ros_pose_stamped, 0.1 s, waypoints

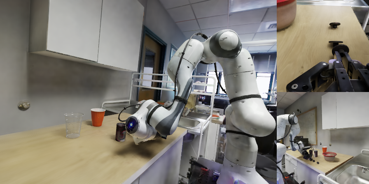R 384 -14 166, 0 -92 -39, -100 1 0, 12. Camera 85 741 464, 54 -84 -6, -83 -54 9
pose: {position: {x: 0.3843, y: -0.0145, z: 0.1660}, orientation: {x: 0.587, y: -0.591, z: 0.391, w: 0.393}}
gripper: {position: 0.0117}

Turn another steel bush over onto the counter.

pose: {position: {x: 0.3839, y: -0.0152, z: 0.1642}, orientation: {x: 0.588, y: -0.590, z: 0.390, w: 0.393}}
gripper: {position: 0.0004}
